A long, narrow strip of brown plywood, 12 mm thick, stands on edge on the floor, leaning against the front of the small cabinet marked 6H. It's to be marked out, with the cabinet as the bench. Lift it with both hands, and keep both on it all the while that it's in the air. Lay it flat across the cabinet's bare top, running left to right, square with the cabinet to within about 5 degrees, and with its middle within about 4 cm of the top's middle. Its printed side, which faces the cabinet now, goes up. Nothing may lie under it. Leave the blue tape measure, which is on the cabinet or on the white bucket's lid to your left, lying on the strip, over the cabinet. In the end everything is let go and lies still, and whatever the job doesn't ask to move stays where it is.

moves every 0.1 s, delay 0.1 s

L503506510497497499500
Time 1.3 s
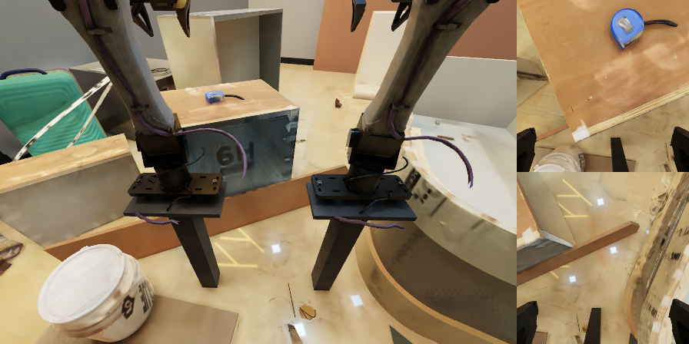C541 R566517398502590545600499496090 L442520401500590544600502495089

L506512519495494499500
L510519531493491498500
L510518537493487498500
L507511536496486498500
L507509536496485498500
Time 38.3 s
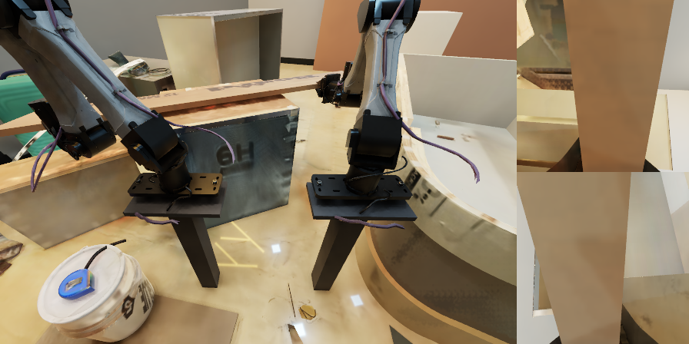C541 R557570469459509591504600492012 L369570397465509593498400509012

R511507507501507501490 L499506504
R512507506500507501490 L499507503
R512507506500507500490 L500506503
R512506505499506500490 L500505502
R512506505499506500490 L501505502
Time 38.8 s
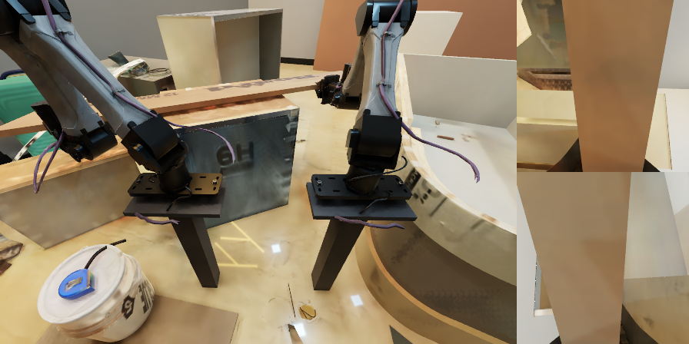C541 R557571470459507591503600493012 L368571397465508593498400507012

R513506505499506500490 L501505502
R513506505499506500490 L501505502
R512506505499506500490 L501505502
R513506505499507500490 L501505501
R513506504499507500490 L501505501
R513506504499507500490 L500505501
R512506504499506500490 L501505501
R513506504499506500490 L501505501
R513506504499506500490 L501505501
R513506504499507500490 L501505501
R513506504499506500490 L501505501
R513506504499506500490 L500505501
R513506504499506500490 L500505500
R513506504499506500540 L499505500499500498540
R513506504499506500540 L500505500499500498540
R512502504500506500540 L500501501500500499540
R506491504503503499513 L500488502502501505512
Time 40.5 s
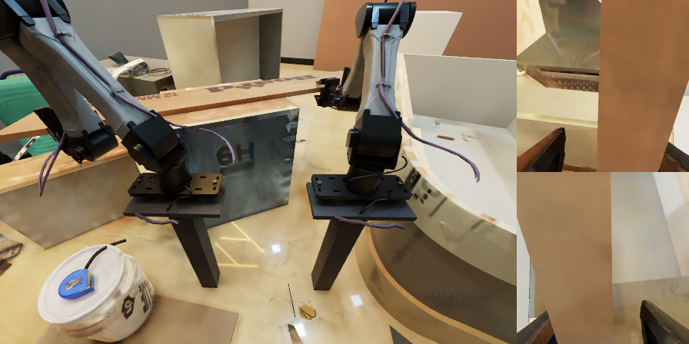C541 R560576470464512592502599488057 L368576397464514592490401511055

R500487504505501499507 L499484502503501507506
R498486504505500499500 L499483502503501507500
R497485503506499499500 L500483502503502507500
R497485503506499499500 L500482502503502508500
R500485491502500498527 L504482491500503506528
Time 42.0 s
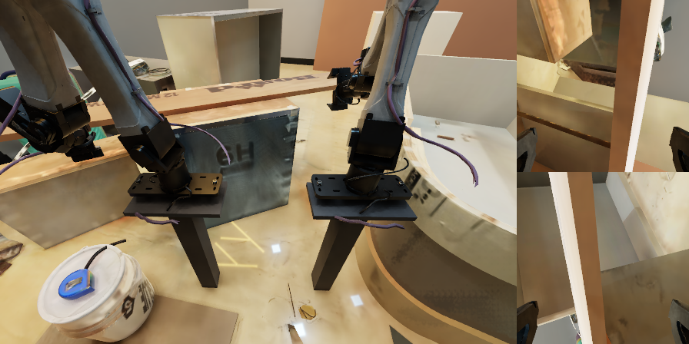C541 R565572448470540586509591460090 L376574376467542585480409537088

R494486490499497496500 L513484461483505498500
R495487496502497496500 L512489473487505499500
R496489498504497497500 L515500472486504496500
R496485500505497497500 L513505469485503495500
R496483501506497497500 L505500469486502498500
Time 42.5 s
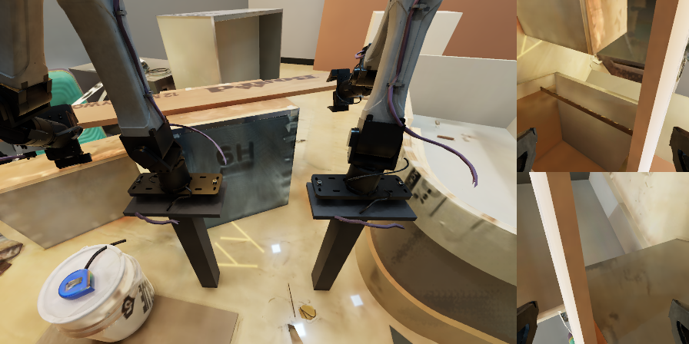C541 R564572445469546583511589455090 L379574363474561575473421555088

R496483501506498497500 L500503466485501499500
R496482502507498497500 L501510465484501498500
R496482502507498497500 L499511467486500498500
R497482502507498497500 L497512465485499498500
R497482502507498497500 L495513464484498498500
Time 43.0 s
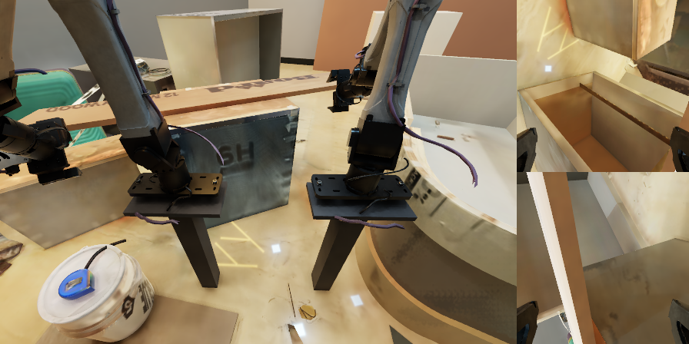C541 R564573445469546583511588454090 L380579349478576561467435569088

R496481502507498497500 L493512465485498499500
R496482502507497497500 L493513463484497498500
R496482502507497497500 L493514461483497498500
R497481502507498497500 L493512463485496498500
R496482502507497497500 L494513461484496498500
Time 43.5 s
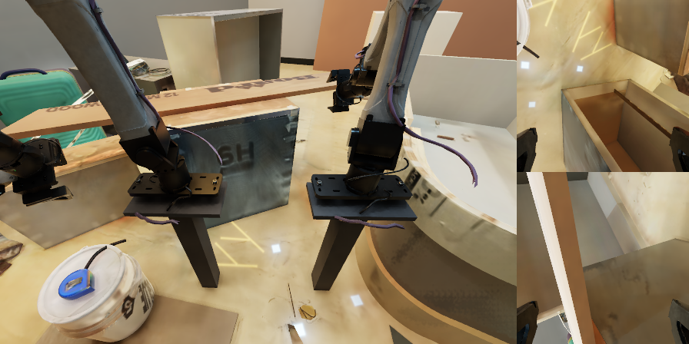C541 R564573445470546583511588454090 L380588335484589544459454579088

R496482502507497497500 L494514460484496497500
R496481502507497497500 L493512462484496498500
R496482502507497497500 L493515461484496497500
R496481502507497497500 L493517460484496497500
R495481502507497497500 L492518459484496497500
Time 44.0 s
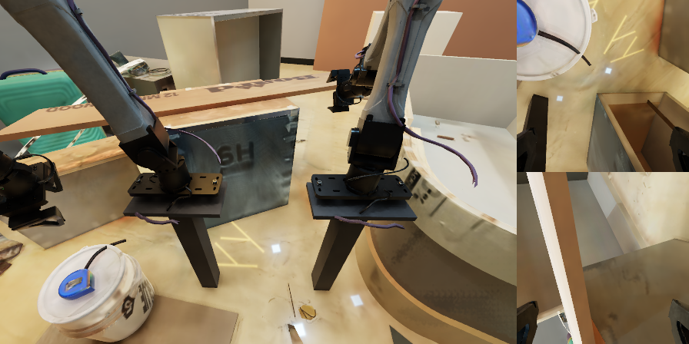C541 R564573445470547583511588454090 L382596322493596526451474583088

R496481502507497497500 L491522460485496498500
R496481502507497497500 L490525462485496500500
R496481502507497497500 L489528463486496500500
R496481502507497497500 L488518471489497503500
R496481502508497497500 L485521475490497504500
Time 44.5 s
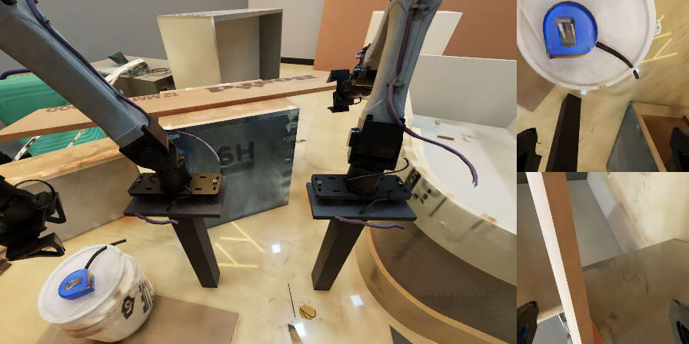C541 R564572445470547583511588455090 L384609310505599511446493584088

R496482502507498498500 L484525478491497505500
R497486502506498498500 L486533480492497505500
R497490502504498499500 L487524483494497505500
R497491501504498499500 L484519485495498507500
R497491501504499499500 L482515486495498508500
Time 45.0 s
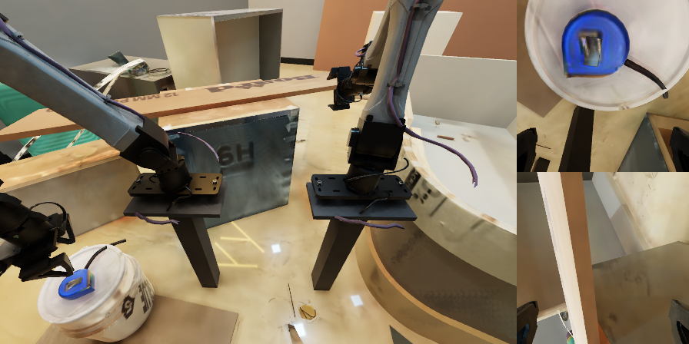C541 R564570445470545584513589457090 L385620306507600505445500584088

R497491501504499499500 L483517488496498507500
R498491501504499499500 L485515489497498506500
R498490502504499499500 L485510490497498507500
R498490502504499499500 L484507491497499507500
R498490502504499499500 L485505492497499507500
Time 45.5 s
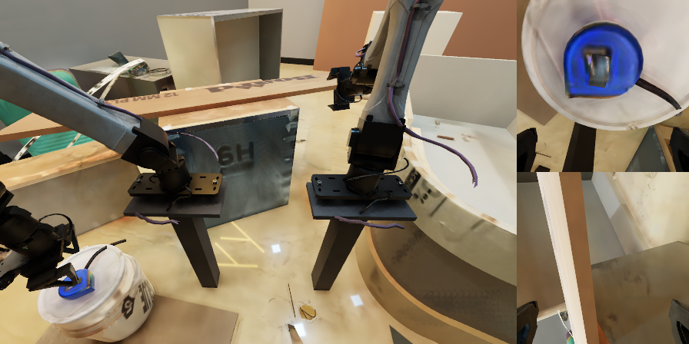C541 R564570445470545584513589457090 L384628304507600503445502584088

R498490502504499499500 L486506493498499506500
R498490502504499499500 L487506494498499506500
R498491502504499499500 L487506493498498506500
R498494501503499500500 L487504493498498506500
R497498500 L487501494499498506500
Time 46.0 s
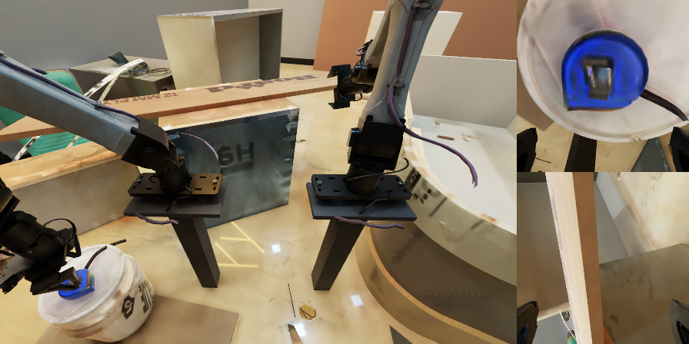C541 R564568445470542586514591460090 L384631303507600502446502584088

R497500500 L487499494499498506500
R497500500 L487497494499499506500
R497500500 L488497495499499505500
R497501499 L489497496499499505500
R497501499 L489497496499498505500
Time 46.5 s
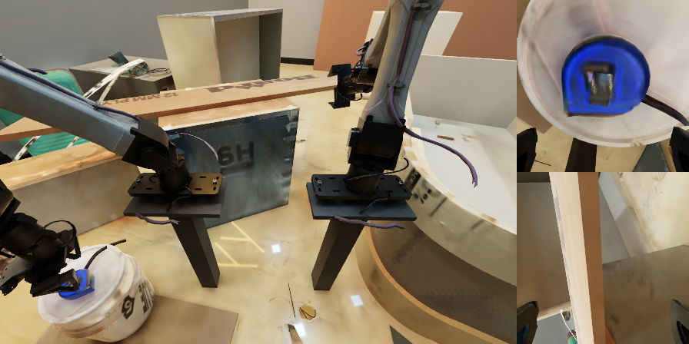C541 R564568445470542586514591461090 L384632303506600501446502584088

R498501499 L490497496499498505500
R498501500 L490497496499498505500
R498501500 L490497496499498505500
R498500500 L490497496499498505500
R498501500 L490497496499498505500
R498501500 L492497497499498504500
R498501500 L493497498500499503500
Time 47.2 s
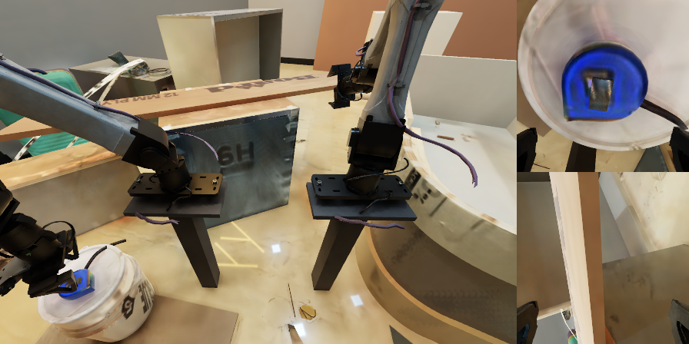C541 R564568445470542586514591461090 L382632302504600500445502584088

R498501500 L496497499
R498501500 L496497500
L496497500
L496497500
L496497500
L496497500
L497497500
L497497499
L497497499
L497498499
L497497499
L497497499
L492505497500504501500
L488513495500509501500
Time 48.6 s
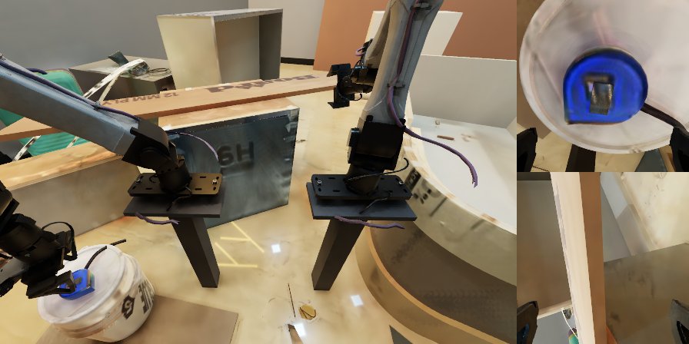C541 R564568445469541586513591461090 L382632302503600500445502584088

L490519495500509501500
L499523499501507500500
L505522502501504499500
L503520502
L500516501
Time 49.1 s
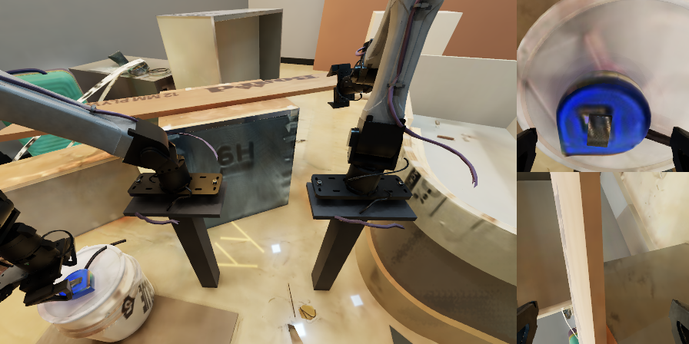C541 R564568445469541586513591461090 L380638300502600500450501587088

L499514501
L499512501
L500513501
L501511502
L502511502
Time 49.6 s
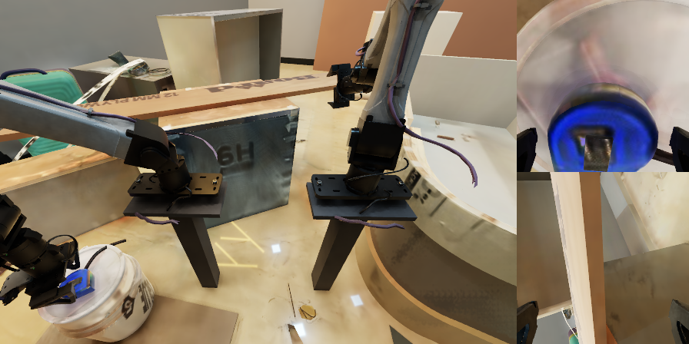C541 R564568445469541586513591461090 L379642300501600499450501587088

L502510502
L502509502
L503507502
L503505502501502499460
L503505502501502499460
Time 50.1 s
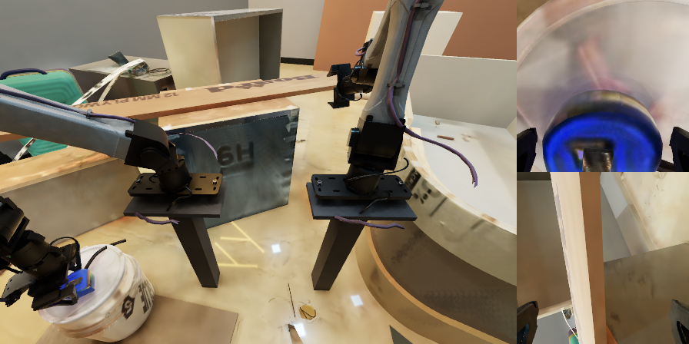C541 R564568445469541586513591461090 L378643300501600499450501587071

L503505503501502499460
L503505503501502499460
L503505503501501499460
L503505503
L503505503
L503505503
L503505503
L503505502
L503505502
L503504502
L503504502
L503493502
L503481502
L504462503501502499490
L503444503501503499490
